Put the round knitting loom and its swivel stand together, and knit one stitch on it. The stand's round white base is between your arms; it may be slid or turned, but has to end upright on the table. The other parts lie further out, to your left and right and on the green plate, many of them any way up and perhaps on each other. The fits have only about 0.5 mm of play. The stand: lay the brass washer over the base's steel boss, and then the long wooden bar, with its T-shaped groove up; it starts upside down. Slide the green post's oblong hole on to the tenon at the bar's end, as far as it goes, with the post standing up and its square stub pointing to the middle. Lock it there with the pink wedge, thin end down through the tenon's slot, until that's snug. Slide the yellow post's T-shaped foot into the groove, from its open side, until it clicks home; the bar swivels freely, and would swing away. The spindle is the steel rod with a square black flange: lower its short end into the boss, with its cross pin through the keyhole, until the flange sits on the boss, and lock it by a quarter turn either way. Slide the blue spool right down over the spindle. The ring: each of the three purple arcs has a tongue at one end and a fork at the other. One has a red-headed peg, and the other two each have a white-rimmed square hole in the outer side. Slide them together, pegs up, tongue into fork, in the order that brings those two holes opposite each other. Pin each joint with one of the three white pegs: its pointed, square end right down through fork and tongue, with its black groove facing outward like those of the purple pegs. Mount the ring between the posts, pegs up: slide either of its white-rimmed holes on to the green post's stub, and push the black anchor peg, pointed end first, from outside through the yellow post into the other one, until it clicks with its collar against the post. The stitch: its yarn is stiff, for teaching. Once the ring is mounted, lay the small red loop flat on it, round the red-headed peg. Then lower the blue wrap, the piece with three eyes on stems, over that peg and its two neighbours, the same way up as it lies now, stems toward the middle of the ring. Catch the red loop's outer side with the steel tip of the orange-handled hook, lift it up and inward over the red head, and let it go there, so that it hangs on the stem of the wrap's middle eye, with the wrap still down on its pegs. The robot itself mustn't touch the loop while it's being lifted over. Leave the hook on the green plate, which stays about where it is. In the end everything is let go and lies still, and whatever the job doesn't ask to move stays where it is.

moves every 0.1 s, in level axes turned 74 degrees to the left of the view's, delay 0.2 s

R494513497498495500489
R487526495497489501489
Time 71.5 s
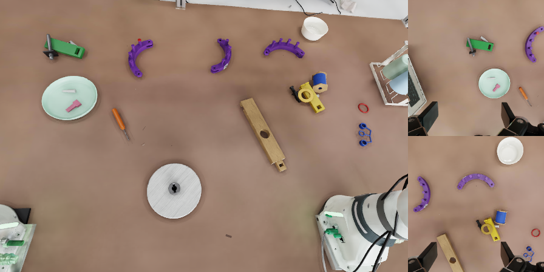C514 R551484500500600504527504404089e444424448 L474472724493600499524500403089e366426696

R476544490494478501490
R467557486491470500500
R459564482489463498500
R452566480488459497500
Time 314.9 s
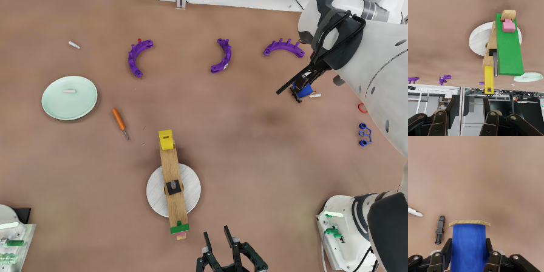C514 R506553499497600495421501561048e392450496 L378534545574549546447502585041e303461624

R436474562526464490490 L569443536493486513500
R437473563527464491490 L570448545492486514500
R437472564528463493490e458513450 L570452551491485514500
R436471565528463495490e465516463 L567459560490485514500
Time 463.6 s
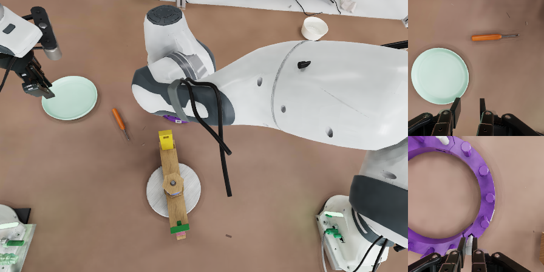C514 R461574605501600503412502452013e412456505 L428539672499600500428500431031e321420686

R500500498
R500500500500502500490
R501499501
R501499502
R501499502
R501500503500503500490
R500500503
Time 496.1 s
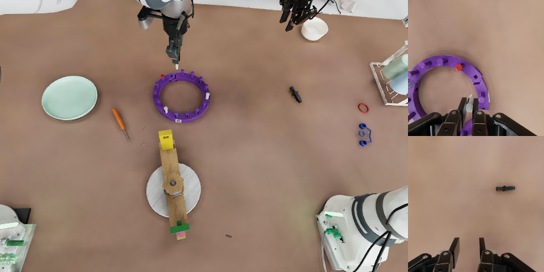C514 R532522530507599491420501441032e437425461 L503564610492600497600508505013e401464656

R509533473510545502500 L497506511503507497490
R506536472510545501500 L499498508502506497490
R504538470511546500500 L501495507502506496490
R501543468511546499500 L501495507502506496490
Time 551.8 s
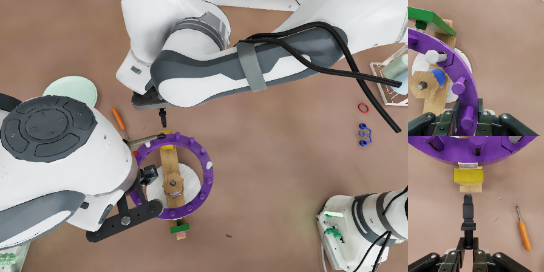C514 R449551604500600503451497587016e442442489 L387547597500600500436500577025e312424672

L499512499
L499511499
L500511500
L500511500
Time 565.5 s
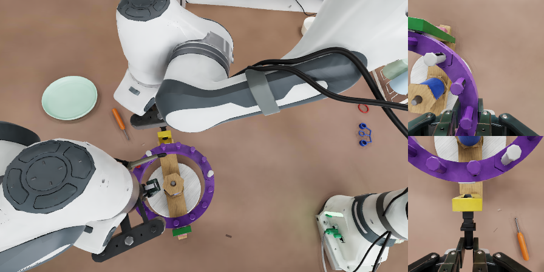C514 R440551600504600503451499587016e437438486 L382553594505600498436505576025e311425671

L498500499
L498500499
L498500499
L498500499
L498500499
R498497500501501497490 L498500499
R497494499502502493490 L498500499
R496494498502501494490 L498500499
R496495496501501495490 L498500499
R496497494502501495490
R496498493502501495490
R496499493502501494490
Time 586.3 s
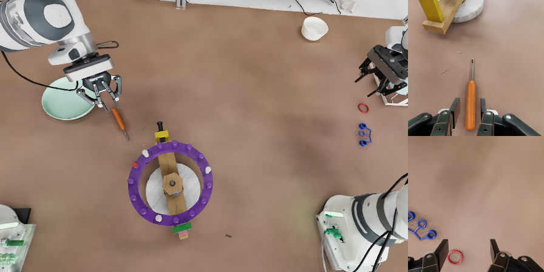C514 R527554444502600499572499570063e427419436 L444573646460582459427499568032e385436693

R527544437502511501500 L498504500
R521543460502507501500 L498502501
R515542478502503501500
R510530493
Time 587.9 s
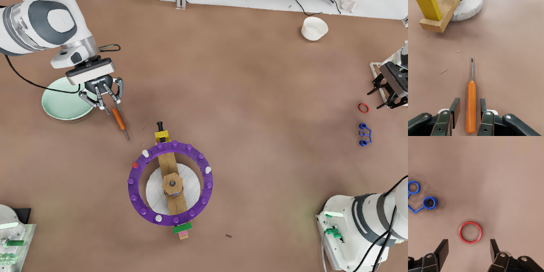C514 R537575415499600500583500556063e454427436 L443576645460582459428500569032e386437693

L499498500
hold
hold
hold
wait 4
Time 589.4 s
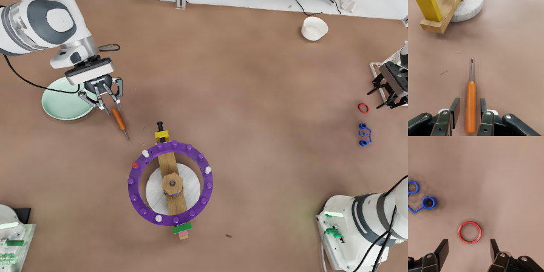C514 R538575415500600501583500556063e455428436 L443575645460582459428500569032e385437693

R499522499
R500519500
R501516501
R502514501
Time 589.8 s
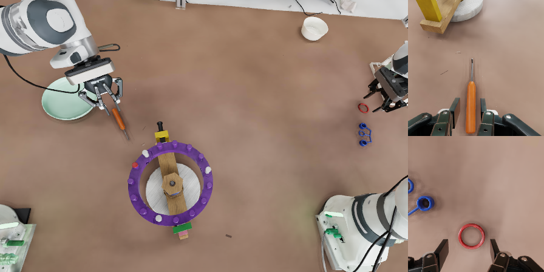C514 R537581414499600500583500555063e459430436 L443575645460582459428500569032e385437693

R502512500
R502511500
R502511500
R502511500
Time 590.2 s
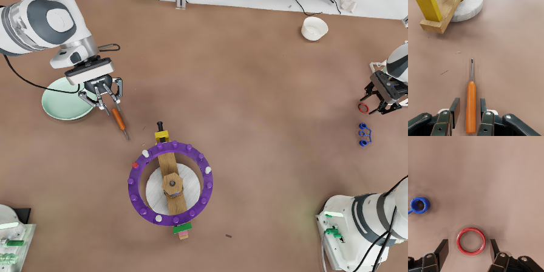C514 R537585414499600500583501555063e462432437 L443575645460582459428500569032e385437693

R501509500
R501506500
R501504500
R501502500
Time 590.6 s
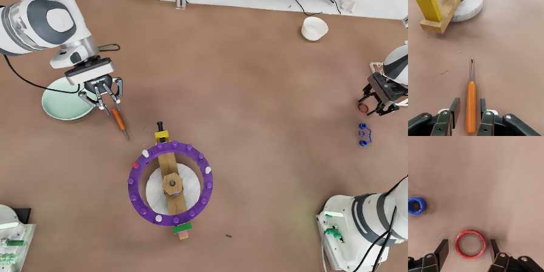C514 R537588414499600499583501555063e464433437 L443575645460582459428500569032e385437693

R501502500
R501502501
hold
hold
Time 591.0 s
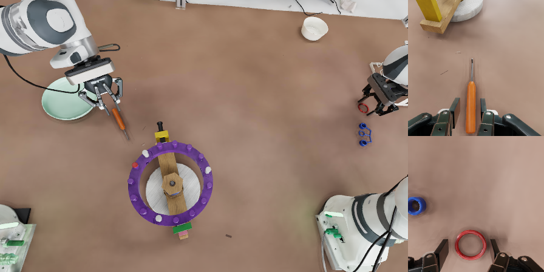C514 R537588414499600500583501556063e464433437 L443575645460582459428500569032e385437693

hold
hold
hold
hold
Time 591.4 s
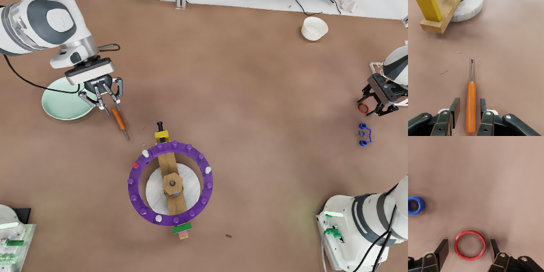C514 R537588414499600500583500556063e465433436 L443575645460582459428500569032e385437693

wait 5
R500499500500500500495
R500499500500500500495
R500499500500500500493
hold
hold
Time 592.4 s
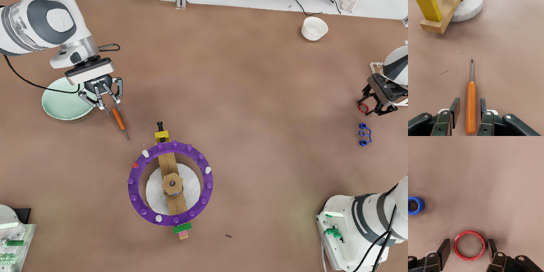C514 R537588414499600500583500556058e465433436 L443575645460582459428500569032e385437693

hold
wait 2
R500500500500500500494
R499500500500500500494
R500500500500500500492
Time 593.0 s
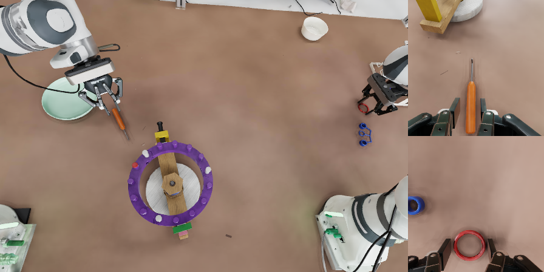C514 R537588414499600500583500556056e465433436 L443575645460582459428500569032e385437693

R498498500
R497498500500500500460
R497498500500500500460
R497498500500500500460
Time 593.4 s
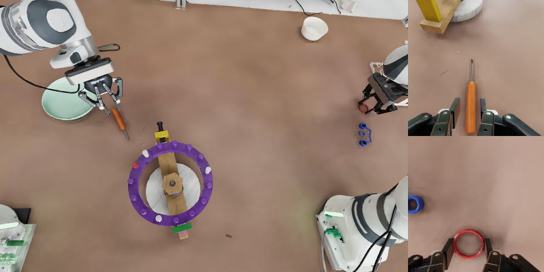C514 R538588414500600500583500556048e465433436 L443575645460582459428500569032e385437693

R496496500500500500460
R496496500500500500460
R496496500500500500460
R496496500
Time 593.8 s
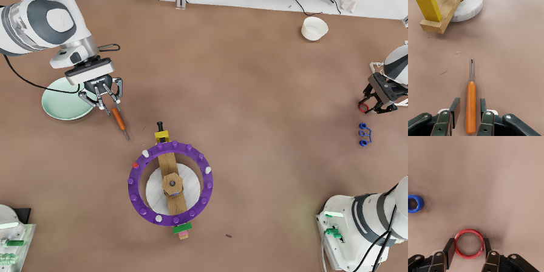C514 R538588414500600500583500556045e464433436 L443575645460582459428500569032e385437693

R496496500
R496496500
R496496501
R495497501
R495498501
R496499501
R497499501
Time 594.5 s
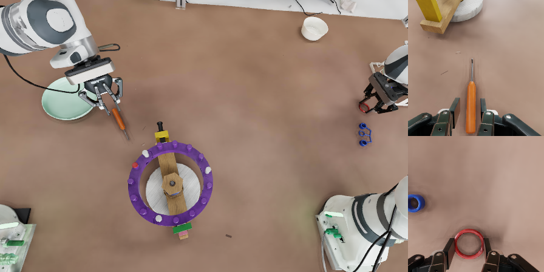C514 R538587414500600500583500556045e464433436 L443575645460582459428500569032e385437693

hold
hold
hold
hold
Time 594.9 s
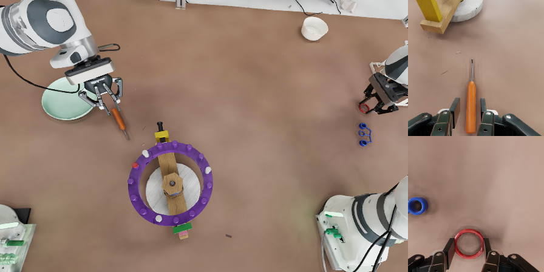C514 R537587414500600501583499556045e463432436 L443575645460582459428500569032e385437693

hold
R501485499
R501470500
R495456520499498501490
R490446540500498501490
R482443561500497500490
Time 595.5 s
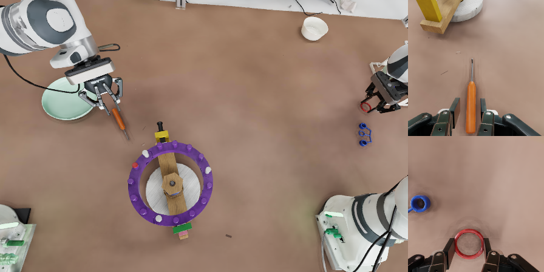C514 R537583414500600500582500557045e460431436 L443575645460582459428500569032e385437693

R476443572500496500490
R471447575500495500490
R469450575500495500490
R467454573499494500490
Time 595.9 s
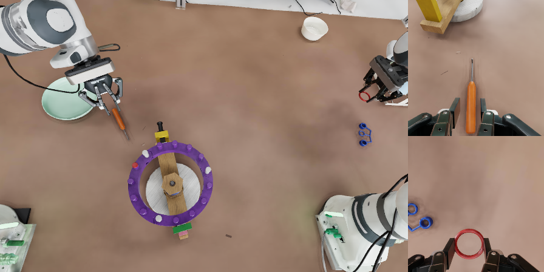C514 R534568432499600500579500561045e445424438 L443575645460582459428500569032e385437693

R467457572499494500490
R466461572498493500490
R465463572498493499490
R464466572498493499490
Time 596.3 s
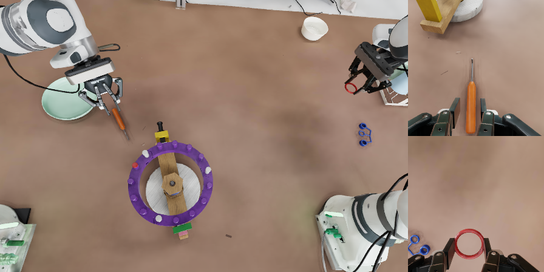C514 R524554456498600501574500568045e429419437 L443575645460582459428500569032e385437693

R463468572498493499490
R461470572499493499490
R460471574499493500490
R458473576500493500490
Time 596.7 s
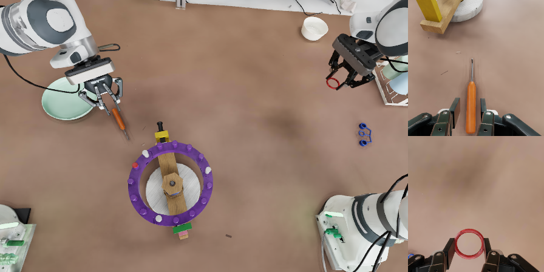C514 R513544479499600500566501575045e418419437 L443575645460582459428500569032e385437693

R457474578500493501490
R456475580501493501490
R455476580501493501490
R454479580501493502490
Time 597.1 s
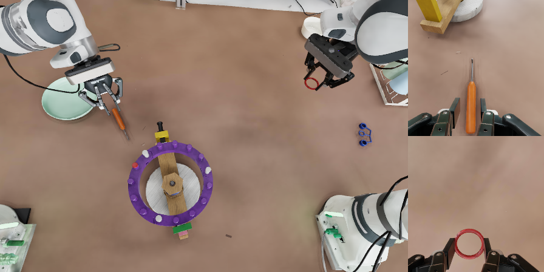C514 R498538501500600498558502582045e412419436 L443575645460582459428500569032e385437693

R452480580500493502490
R450484581500493503490
R448487583500493503490
R446492584500493504490
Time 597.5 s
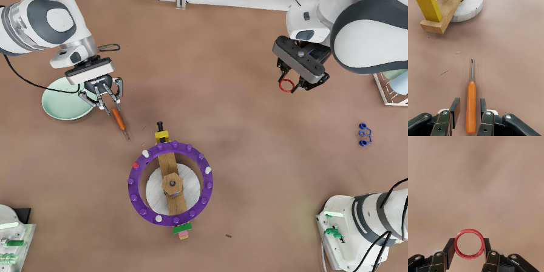C514 R485532519501600498550501587045e410419437 L443575645460582459428500569032e385437693

R444494584499493505490
R441496583499492505490
R440497582499492505490
R439499580499492504490
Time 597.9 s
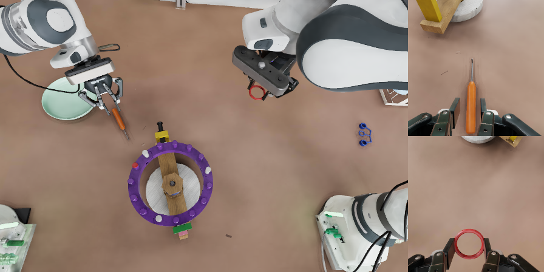C514 R465527543502600499539500592045e413419443 L443575645460582459428500569032e385437693

R439500579498492503490
R438502577498492503490
R437504577498493503490
R435506575498493503490
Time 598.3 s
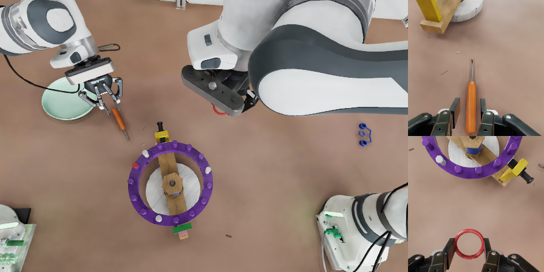C514 R448526560501600499530501595045e417420451 L443575645460582459428500569032e385437693

R433508574498493503490
R431510572498494503490
R429512570498494503490
R433514564498495503490
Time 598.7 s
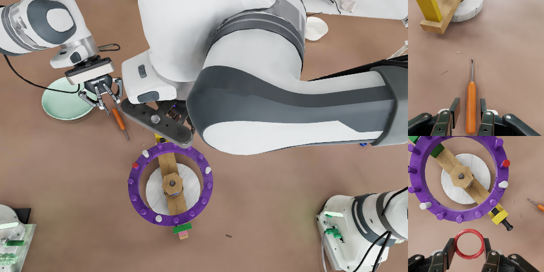C514 R425527580501600498519502598045e423425467 L443575645460582459428500569032e385437693

R437515559498497503490
R457520546499499503490
R474524535499501503490
R491519524499502503490
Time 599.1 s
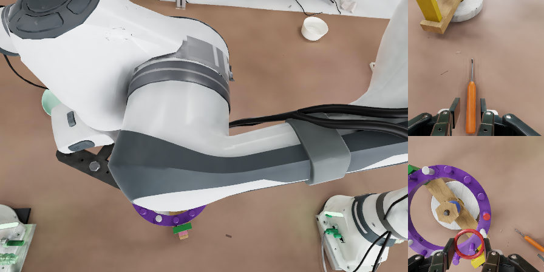C514 R403530594502600497510503599045e425432482 L443575645460582459428500569032e385437693

R500512518499503502490
R502504516500503502490
R501501514501503502490
R501500513501503501490
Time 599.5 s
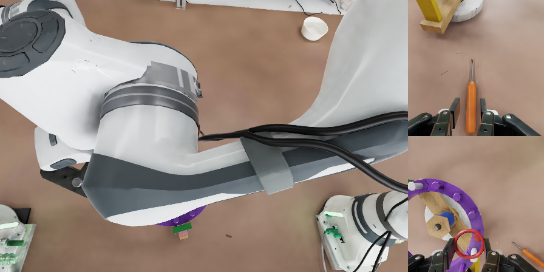C514 R399535598500600496509504600045e425437488 L443575645460582459428500569032e385437693

R501501512500503501490
R500502511500503501490
R499503508
R498503505
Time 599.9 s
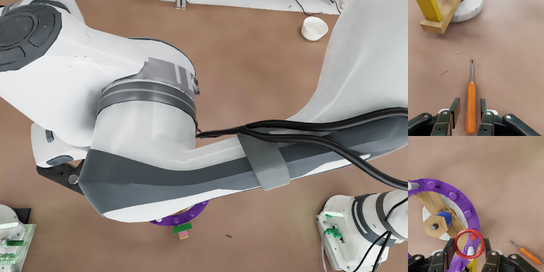C514 R399535600500600497510503599045e426438489 L443575645460582459428500569032e385437693

R498501501
hold
R500498498
R501498497
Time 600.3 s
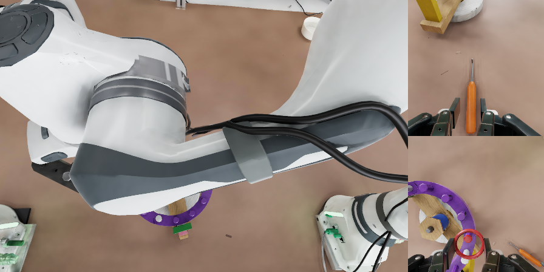C514 R399536602499600496512504599045e426440491 L443575645460582459428500569032e385437693

R502498497
R502499497
R502499497
R501499497
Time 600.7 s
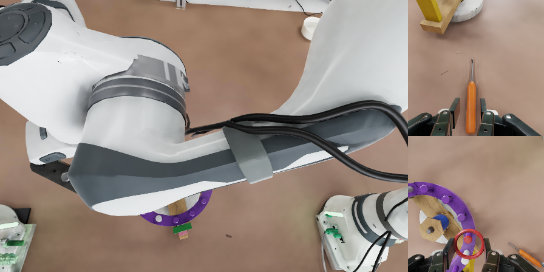C514 R399536602499600496512504599045e426440491 L443575645460582459428500569032e385437693

R501499497
R501499497
R501500499501500501490
R501501501502500503490
R501504501502500503490
R500508501502500503490
R498510500502499503490
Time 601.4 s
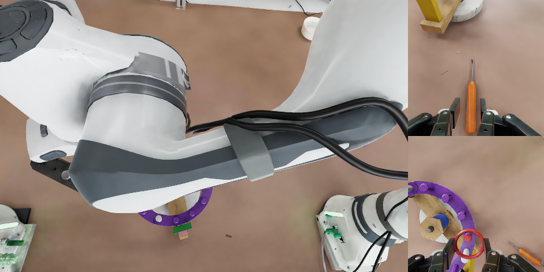C514 R399536602498600496512504599045e427440491 L443575645460582459428500569032e385437693

R496511500502499503490
R496511501502499502490
R496511501502499502490
R497511502
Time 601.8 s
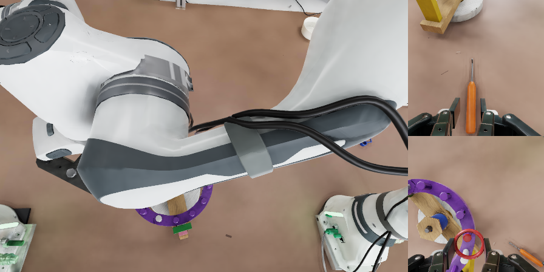C514 R400538602498600497513503599045e427440491 L443575645460582459428500569032e385437693

R497512502
R498512503
R499512503
R499512504
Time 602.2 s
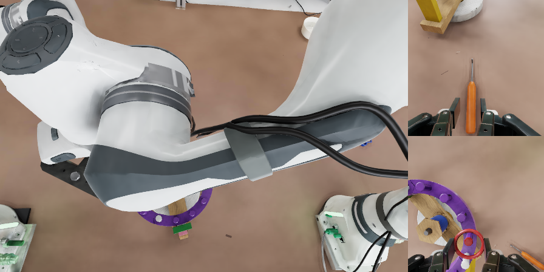C514 R399540601498600497512503599045e428440491 L443575645460582459428500569032e385437693

R499512505
R499512505
R499513506
R500513506
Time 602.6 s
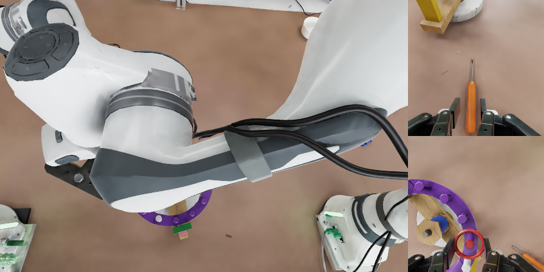C514 R399541601497600497512503599045e428440491 L443575645460582459428500569032e385437693

R500513506
R500513507
R499512507
R499511507
